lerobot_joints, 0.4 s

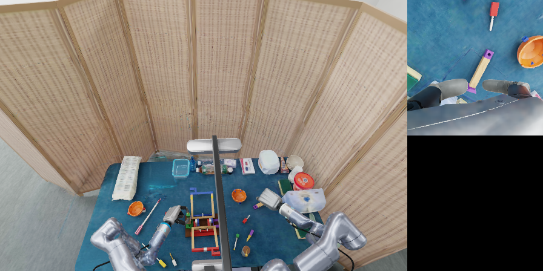R joints 36 -46 0 -97 -98 52 -19, 398 -332 186, 13 -5 -99, 67 74 5, 18, tips -10 101 114, -23 125 133, -28 81 85, -45 83 78, -63 85 73. L joints -52 -82 5 -114 43 77 0, 363 86 134, 1 -86 -50, 100 1 -1, 16, tips -6 94 115, 14 114 144, 16 84 79, 34 90 74, 51 88 66. Camera -97 30 1247, 69 -3 -72, -4 -100 0
{"right_j1.pos": 36.4, "right_j2.pos": -46.4, "right_j3.pos": -0.5, "right_j4.pos": -96.6, "right_j5.pos": -98.4, "right_j6.pos": 52.4, "right_j7.pos": -18.9, "right_grip.pos": 18, "right_thumb_x.pos": -10.3, "right_thumb_y.pos": 100.9, "right_thumb_z.pos": 114.5, "right_index_x.pos": -23.3, "right_index_y.pos": 125.3, "right_index_z.pos": 133.3, "right_middle_x.pos": -28.2, "right_middle_y.pos": 81.5, "right_middle_z.pos": 85.3, "right_ring_x.pos": -45.1, "right_ring_y.pos": 82.5, "right_ring_z.pos": 77.8, "right_little_x.pos": -63.1, "right_little_y.pos": 85.3, "right_little_z.pos": 72.5, "left_j1.pos": -52.0, "left_j2.pos": -81.5, "left_j3.pos": 4.8, "left_j4.pos": -114.3, "left_j5.pos": 43.5, "left_j6.pos": 77.1, "left_j7.pos": -0.3, "left_grip.pos": 15, "left_thumb_x.pos": -5.7, "left_thumb_y.pos": 94.3, "left_thumb_z.pos": 115.4, "left_index_x.pos": 14.4, "left_index_y.pos": 114.3, "left_index_z.pos": 144.1, "left_middle_x.pos": 16.3, "left_middle_y.pos": 84.2, "left_middle_z.pos": 79.4, "left_ring_x.pos": 34.1, "left_ring_y.pos": 89.6, "left_ring_z.pos": 73.7, "left_little_x.pos": 51.5, "left_little_y.pos": 87.6, "left_little_z.pos": 66.3}

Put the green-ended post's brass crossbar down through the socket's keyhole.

{"right_j1.pos": 36.4, "right_j2.pos": -46.4, "right_j3.pos": -0.5, "right_j4.pos": -96.6, "right_j5.pos": -98.4, "right_j6.pos": 52.4, "right_j7.pos": -18.9, "right_grip.pos": 23, "right_thumb_x.pos": -10.1, "right_thumb_y.pos": 101.2, "right_thumb_z.pos": 113.7, "right_index_x.pos": -23.3, "right_index_y.pos": 124.6, "right_index_z.pos": 133.2, "right_middle_x.pos": -28.2, "right_middle_y.pos": 81.5, "right_middle_z.pos": 85.3, "right_ring_x.pos": -45.1, "right_ring_y.pos": 82.5, "right_ring_z.pos": 77.8, "right_little_x.pos": -63.2, "right_little_y.pos": 85.3, "right_little_z.pos": 72.5, "left_j1.pos": -51.7, "left_j2.pos": -82.0, "left_j3.pos": 4.8, "left_j4.pos": -113.5, "left_j5.pos": 43.7, "left_j6.pos": 76.8, "left_j7.pos": -0.7, "left_grip.pos": 0, "left_thumb_x.pos": -5.7, "left_thumb_y.pos": 94.3, "left_thumb_z.pos": 115.6, "left_index_x.pos": 14.4, "left_index_y.pos": 114.4, "left_index_z.pos": 144.2, "left_middle_x.pos": 16.3, "left_middle_y.pos": 84.2, "left_middle_z.pos": 79.4, "left_ring_x.pos": 34.1, "left_ring_y.pos": 89.6, "left_ring_z.pos": 73.7, "left_little_x.pos": 51.5, "left_little_y.pos": 87.6, "left_little_z.pos": 66.3}
